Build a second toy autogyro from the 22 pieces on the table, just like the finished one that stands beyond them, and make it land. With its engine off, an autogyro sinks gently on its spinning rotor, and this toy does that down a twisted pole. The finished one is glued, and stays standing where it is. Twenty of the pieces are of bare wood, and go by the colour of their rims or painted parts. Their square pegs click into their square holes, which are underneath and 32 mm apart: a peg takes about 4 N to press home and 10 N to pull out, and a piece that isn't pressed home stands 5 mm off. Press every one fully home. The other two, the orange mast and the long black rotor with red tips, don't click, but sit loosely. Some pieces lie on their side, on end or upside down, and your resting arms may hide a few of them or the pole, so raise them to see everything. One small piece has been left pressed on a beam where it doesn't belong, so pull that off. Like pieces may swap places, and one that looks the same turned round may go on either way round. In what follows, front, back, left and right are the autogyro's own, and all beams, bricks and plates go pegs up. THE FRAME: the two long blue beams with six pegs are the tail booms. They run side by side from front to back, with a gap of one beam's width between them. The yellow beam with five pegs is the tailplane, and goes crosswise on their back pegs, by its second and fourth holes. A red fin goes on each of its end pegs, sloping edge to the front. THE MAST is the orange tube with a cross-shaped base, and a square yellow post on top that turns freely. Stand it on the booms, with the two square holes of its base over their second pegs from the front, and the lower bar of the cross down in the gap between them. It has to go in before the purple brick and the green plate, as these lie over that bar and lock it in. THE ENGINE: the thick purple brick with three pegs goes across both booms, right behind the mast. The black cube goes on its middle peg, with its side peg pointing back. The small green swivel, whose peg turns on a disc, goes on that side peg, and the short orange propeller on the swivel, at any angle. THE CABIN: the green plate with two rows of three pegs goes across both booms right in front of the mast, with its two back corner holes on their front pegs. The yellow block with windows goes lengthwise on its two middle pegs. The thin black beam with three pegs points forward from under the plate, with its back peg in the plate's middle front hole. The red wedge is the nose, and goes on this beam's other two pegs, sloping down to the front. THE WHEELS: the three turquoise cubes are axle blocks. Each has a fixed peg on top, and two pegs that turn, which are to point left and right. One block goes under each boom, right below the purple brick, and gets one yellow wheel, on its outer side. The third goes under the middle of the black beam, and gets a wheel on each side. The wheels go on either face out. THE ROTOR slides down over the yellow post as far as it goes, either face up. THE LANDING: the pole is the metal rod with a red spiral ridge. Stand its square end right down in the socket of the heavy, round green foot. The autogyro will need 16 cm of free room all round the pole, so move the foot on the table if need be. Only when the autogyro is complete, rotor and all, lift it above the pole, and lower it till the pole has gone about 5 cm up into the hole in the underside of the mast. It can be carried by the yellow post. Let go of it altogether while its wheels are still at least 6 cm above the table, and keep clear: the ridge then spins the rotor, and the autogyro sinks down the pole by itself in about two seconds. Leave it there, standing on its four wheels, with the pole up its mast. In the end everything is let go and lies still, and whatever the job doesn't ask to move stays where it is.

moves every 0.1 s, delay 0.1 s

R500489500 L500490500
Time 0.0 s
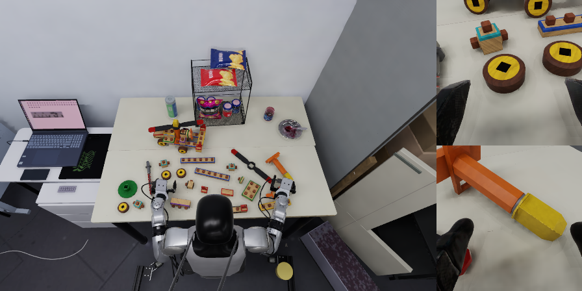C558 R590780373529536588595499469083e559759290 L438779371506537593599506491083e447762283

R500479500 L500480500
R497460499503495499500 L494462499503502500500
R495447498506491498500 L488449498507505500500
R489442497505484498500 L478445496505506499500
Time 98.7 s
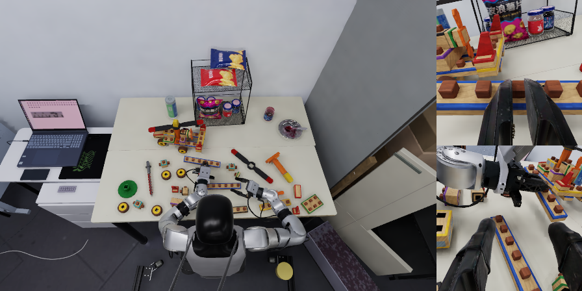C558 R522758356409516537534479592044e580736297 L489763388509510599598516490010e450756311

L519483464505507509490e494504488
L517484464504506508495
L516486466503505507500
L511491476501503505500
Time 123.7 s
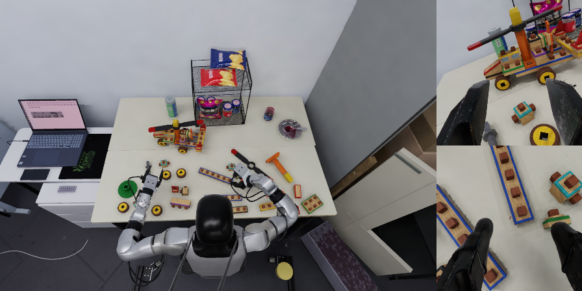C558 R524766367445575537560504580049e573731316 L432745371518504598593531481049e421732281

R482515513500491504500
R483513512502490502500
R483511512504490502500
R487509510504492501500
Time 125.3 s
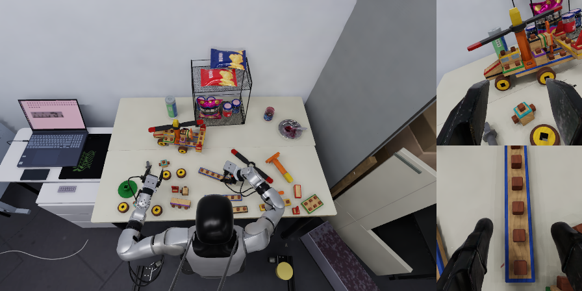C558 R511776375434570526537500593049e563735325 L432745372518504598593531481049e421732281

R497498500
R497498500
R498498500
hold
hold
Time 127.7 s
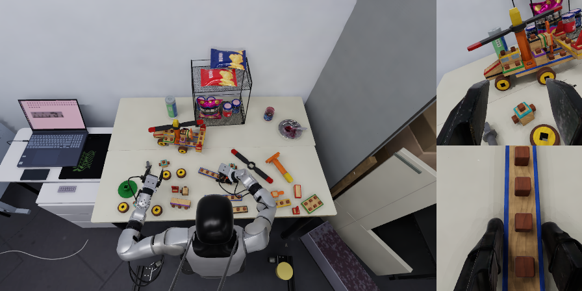C558 R505786377433570525535499594031e555740326 L432745372518504598593531481049e421732281

R502502499499500500470
R501492499
R502482500
R506475491500493500490
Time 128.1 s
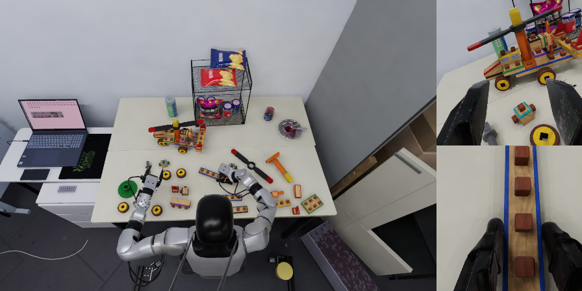C558 R506786377434571525535500594031e556739326 L432745372518504598593531481049e421732281

R509471484501484502490
R510477479502479502490
R508486480502479502490
R505492485502483502490
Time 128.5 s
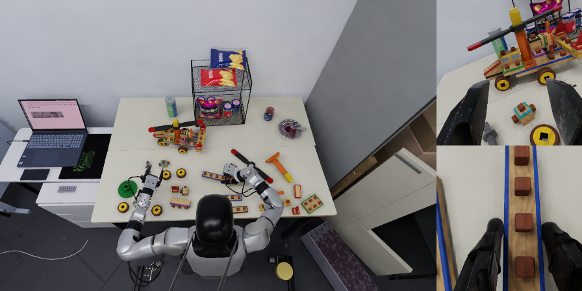C558 R511779371432572514521501598031e562735325 L432745372518504598593531481049e421732281

R504499489502487502490
R505503493502491502490
R505504495502493501490
R504503497502494501490
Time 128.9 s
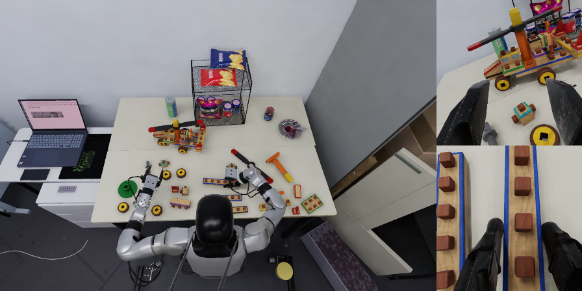C558 R513780367430571503506501600031e564735324 L432745372518504598593531481049e421732281

R503502497502494501490
R503502497501495501490
R502502497501495501490
R501502497501495502490
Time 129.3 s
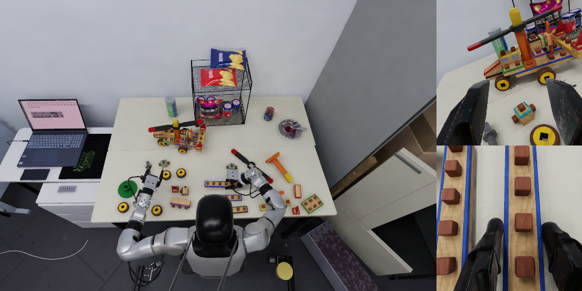C558 R515782365430571500500501600031e564736324 L432745372518504598593531481049e421732281

R500500499501497502490
R499498500
R498497501
R498497501
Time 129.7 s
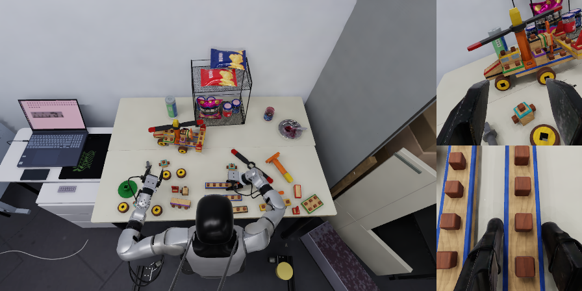C558 R516783364430571498498501600031e563736324 L432745372518504598593531481049e421732281

R498497501
R498497501
R498497501
R499498501
R499498501
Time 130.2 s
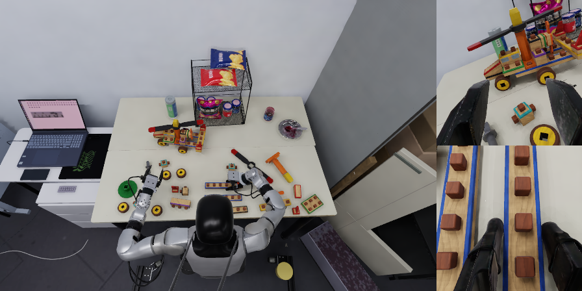C558 R516783364429571497497500600031e563736324 L432745372518504598593531481049e421732281

R499498501
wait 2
R498501500
R497504500500499499490
R497506500
R500509500
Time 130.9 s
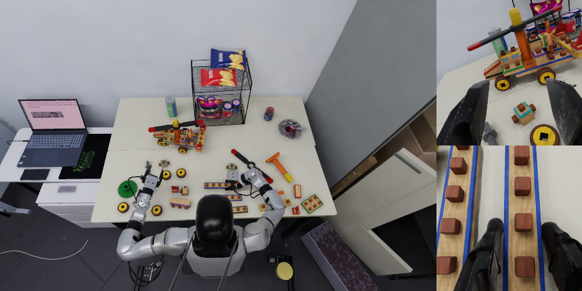C558 R515783364429570497496501600031e563737324 L432745372518504598593531481049e421732281

R501508500
R502508500
R502506499
R502504499
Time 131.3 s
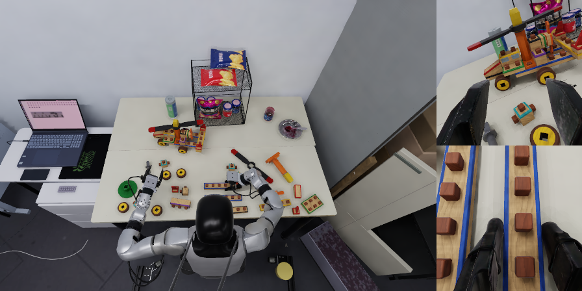C558 R514785365429570497496500600031e562738324 L432745372518504598593531481049e421732281

R501503499
R502503499
R502503499
R501502499
hold
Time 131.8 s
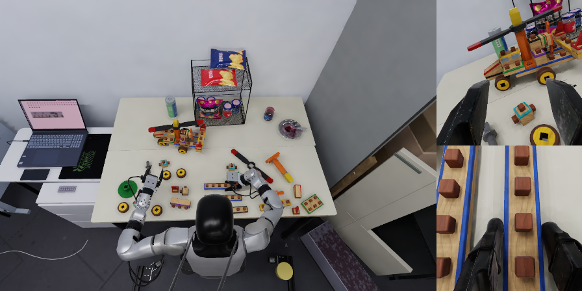C558 R515786364429571497496500600031e562738324 L432745372518504598593531481049e421732281

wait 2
R500501500500500500515
R500501500500500500515
R500501500500500500512
hold
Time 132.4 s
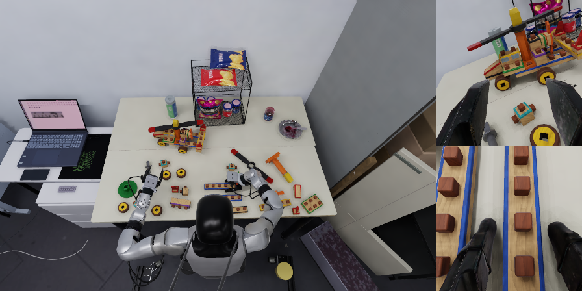C558 R515786364429571497496500600044e562738324 L432745372518504598593531481049e421732281

hold
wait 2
R504493500
R508486500
R514474493500498502500
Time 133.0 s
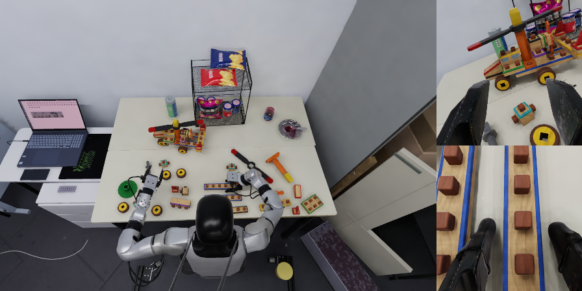C558 R516786364430571497496500600044e563737323 L432745372518504598593531481049e421732281

R517466487500497505500
R515471475500496506500
R509480466500496506500
R504485468501496506500
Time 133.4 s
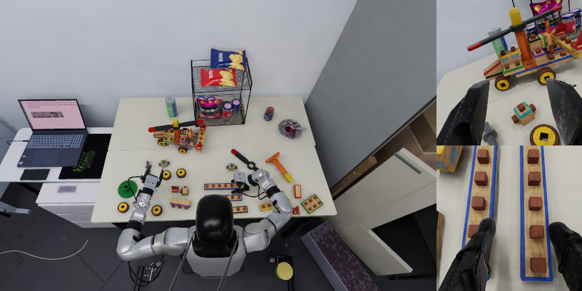C558 R523778358428569495493501600044e571733318 L432745372518504598593531481049e421732281

R501490467502497504500
R501494468501498502500
R501496468
R499496481
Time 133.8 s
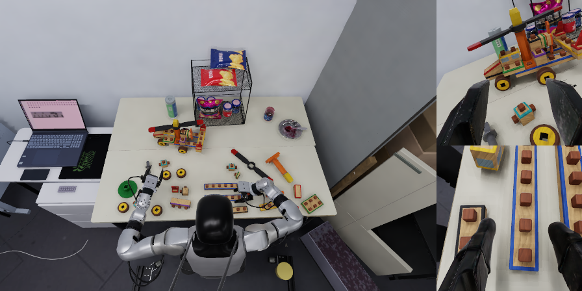C558 R525776346427568492490501600044e578730310 L432745372518504598593531481049e421732281

R500497484501500500500
R501498485501500499500
R502499483
R500499487500500499500
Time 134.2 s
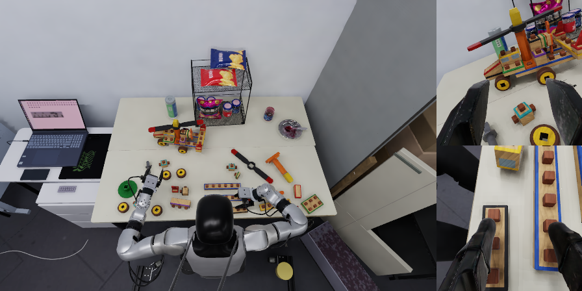C558 R526776340427568492490500599044e581727305 L432745372518504598593531481049e421732281

R501499490
R501499491500500499500
R502500491
R502500491500500498500
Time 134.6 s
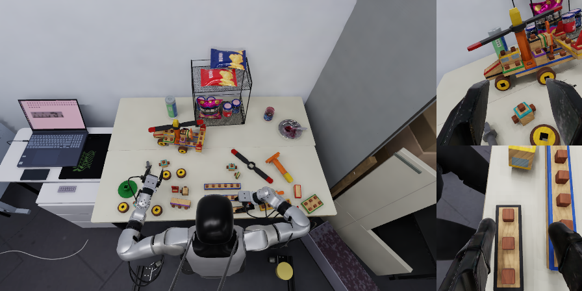C558 R526776336428569492489500599044e582725303 L432745372518504598593531481049e421732281

R502500491
R502500494
R502500496
R502500499
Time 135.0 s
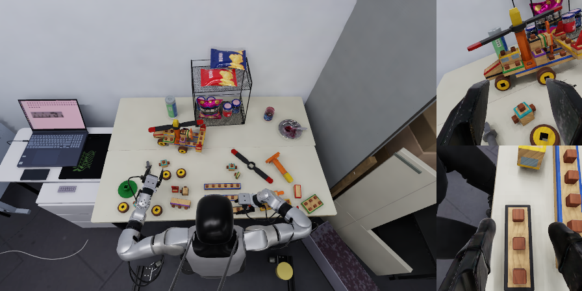C558 R526776333429570492489500599044e583724302 L432745372518504598593531481049e421732281

hold
hold
hold
hold
hold
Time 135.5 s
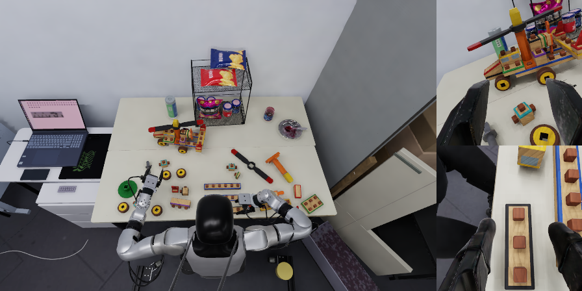C558 R527776333429570492489500599044e583724302 L432745372518504598593531481049e421732281

hold
R497507499
R494514499
R491521499
R492524499
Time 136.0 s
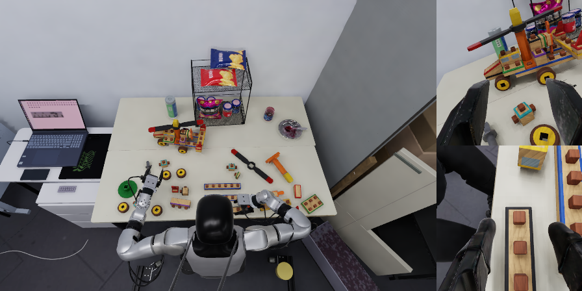C558 R525778333429570492489500599044e582726302 L432745372518504598593531481049e421732281

R492521499
R494518499
R496514499
R497510499
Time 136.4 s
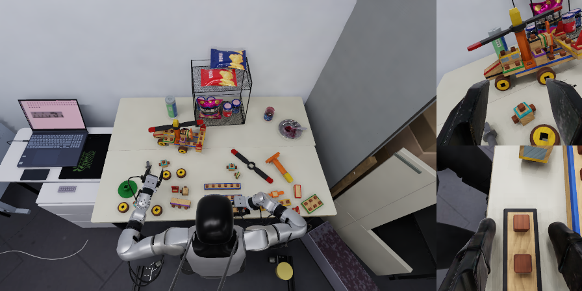C558 R522784333429570493489500599044e580731303 L432745372518504598593531481049e421732281

R498507499
R499504499
R499503499
R499502499
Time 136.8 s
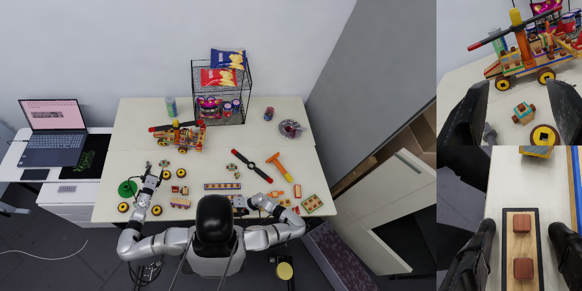C558 R522786333429570493489500599044e580732304 L432745372518504598593531481049e421732281

R499502499500500500460
R499502498500500500460
R499501499500500500470
R499501499499500500470
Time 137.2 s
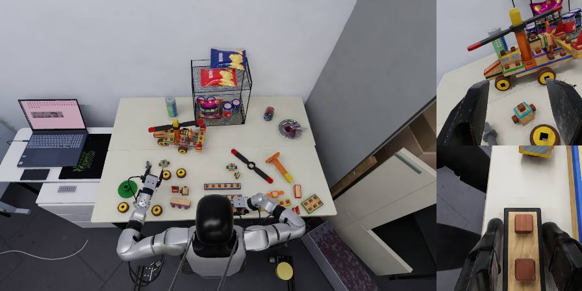C558 R521786333429570493490500599031e580732304 L432745372518504598593531481049e421732281

R499501499499499500470
R499490498
R500480499
R500485497500502501490
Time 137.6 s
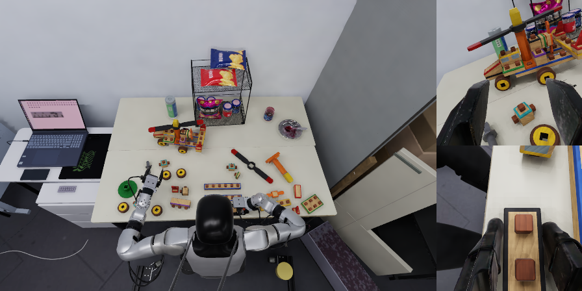C558 R522786332430571492489500599031e580732304 L432745372518504598593531481049e421732281

R499495499501504502490
R500504498501504501490
R500504500501503501490
R500504499501503500490
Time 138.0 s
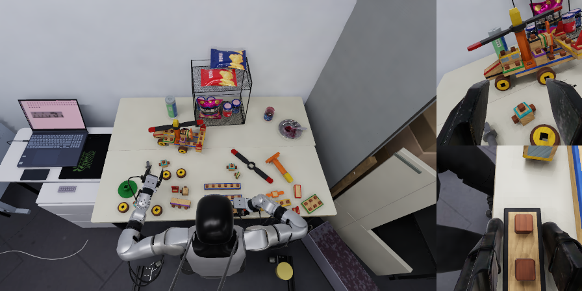C558 R522785331429571494493501600031e581730302 L432745372518504598593531481049e421732281

R500505498501503500490
R501506498501503500490
R501503499
hold
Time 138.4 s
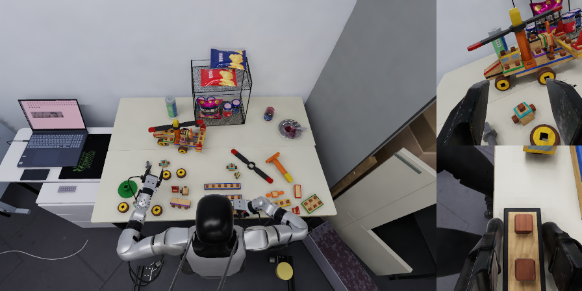C558 R522787330429570497497500600031e581731301 L432745372518504598593531481049e421732281

hold
hold
R500501500500500500515 L511505494496506503500
R500501500500500500515 L523510487492513506500
R506491500500500500512 L531514483490518507500
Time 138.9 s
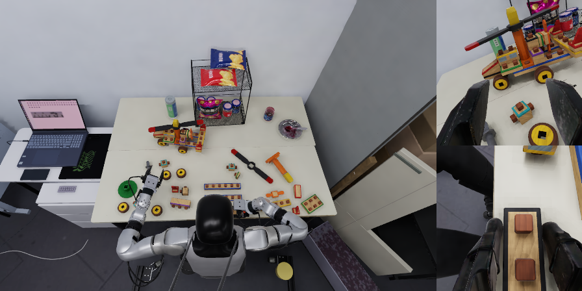C558 R522787330429570498497500600037e581730300 L434746370522507597592532477049e421731281

R511480500 L533513482490519506500
R511468506505502504500 L531512483490518506500
R508462512509503508500 L530511484491517505500
R505467513509503508500 L522509488493512504500
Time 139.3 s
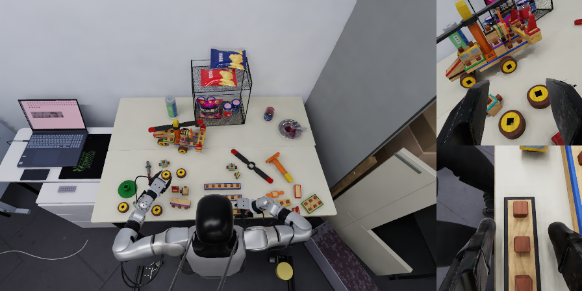C558 R527781331429571501499498600044e583725298 L445750365542522588581535453049e420725281

R502467518513504510500 L523512486492513504500
R501467522517506511500 L527515482489516506500
R501468526520508512500 L530517480488518507500
R500470528521508513500 L531518480488518507500
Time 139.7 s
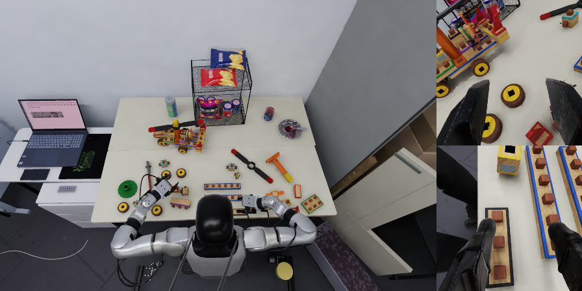C558 R528771336423562515506483598044e584719295 L454753360555532577569535436049e419721282

R500472527521508513500 L531518480488518506500
R501474527521508512500 L531518479488518507500
R500476526520508512500 L530520477487518507500
R499477526520508512500 L529521477486518508500
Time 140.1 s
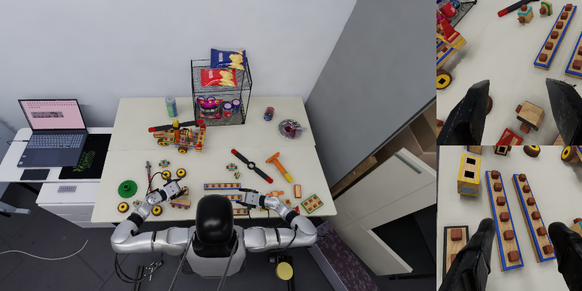C558 R528763345417544536520463591044e584720293 L466757354568545558549531419049e419720287

R500478525520508511500 L529521477486519508500
R500479525521508511500 L529522476486518508500
R502478524521509510500 L529523475486518508500
R502477524520509510500e495518506 L529523474485518508500
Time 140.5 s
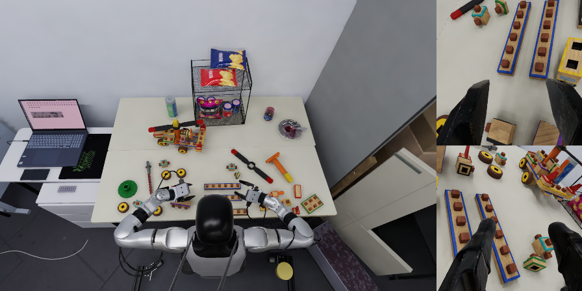C558 R527757354417521552535448578044e584727293 L477761348574557535526523406049e420723293

R502482516514505506500e497508506 L526521476486517508500
R501491508507502503500 L522519479488515507500
R501497502 L517516482490512506500
R500496501 L510512488493507504500
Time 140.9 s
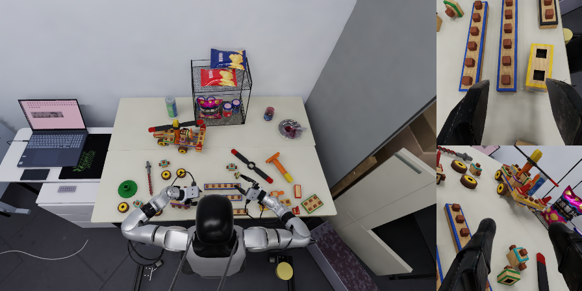C558 R527753358420508559544440567044e582731294 L487766342574566512505512401049e422729300

R500496501 L508509490495506504500
R500497501 L509507491496506503500
R500497501 L511506492496507502500
R500498501 L509506492496506502500
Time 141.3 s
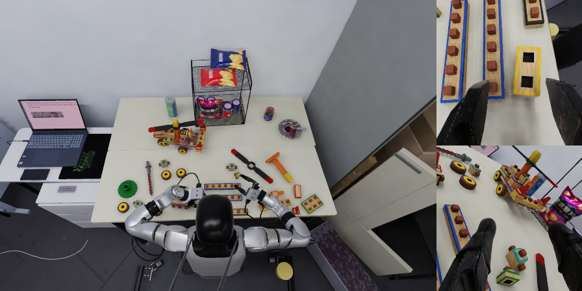C558 R527753359420507559544440567044e582731294 L490768339572569503497507400049e424732304

L507506494496505502500
L506506495497504503500
L507506495497504502500
L506505495497504502500
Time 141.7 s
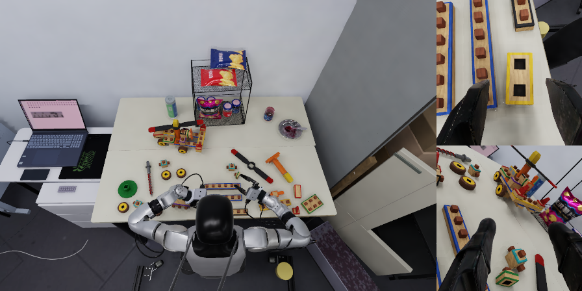C558 R527752359420507559544440567044e582731294 L493769337571570496491503400049e426733307

L504503497498503501500
L502502499
L501502499
L502501499
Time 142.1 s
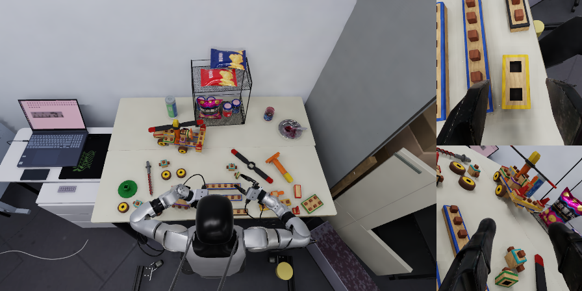C558 R527752359420507559544440567044e582731294 L494770336570571493489501401049e427734309

L501501500
hold
hold
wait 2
R485500500500499500533 L503503500
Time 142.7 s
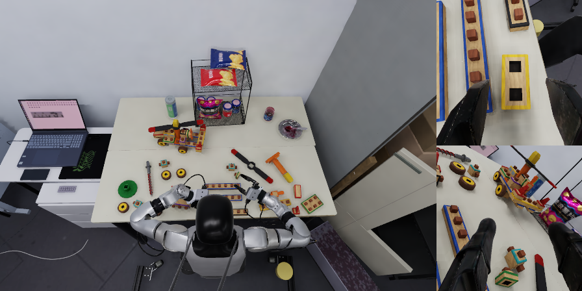C558 R527752359420507559544440567044e582732295 L494770336570571492488501401049e427734309

R470500499500499500533 L504507500
R459501497500498500519 L505510500
R472503496 L502508500
R472503497 L503510499
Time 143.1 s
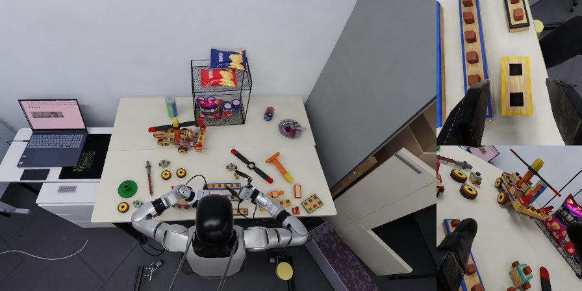C558 R518751359419505558544440567076e581734297 L495772336570571492488501401049e428736310

R467503497 L505512499
R458502497499500499500 L507515499
R472504496 L504511499
R487504497 L503511498
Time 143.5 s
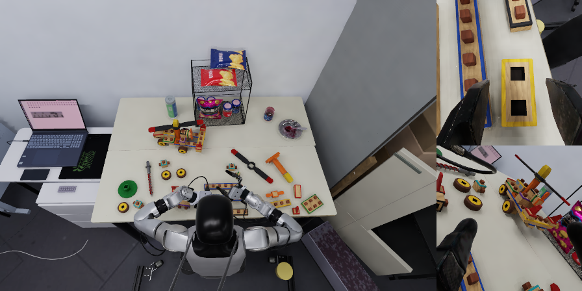C558 R507751359419505558545441567076e578739300 L497776336570571492488501401049e430738310

R497503497 L505512498
R497501497 L505511498
R497500497 L503509498
R497500497 L501506498
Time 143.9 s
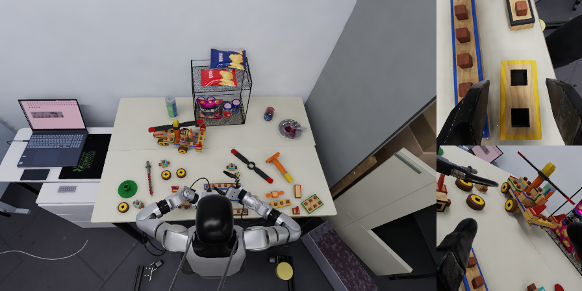C558 R505752359420507559544441567076e577740301 L499779336570571492488501401049e431740311

R498500498 L501504498
L500502498
L501502498
L501501498499500500460
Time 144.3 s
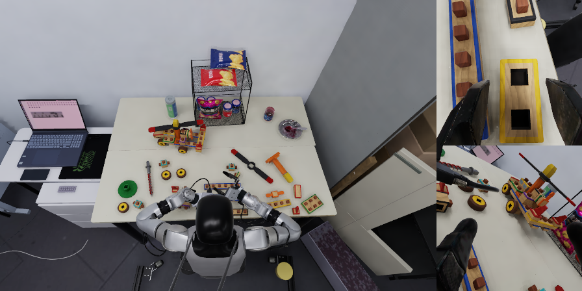C558 R505752358419507558544440567076e577740301 L499780336570571492488501401049e431740311

L500501498499500500460
L500501499499500500464
L500501499499500500470
L500501499499500500470
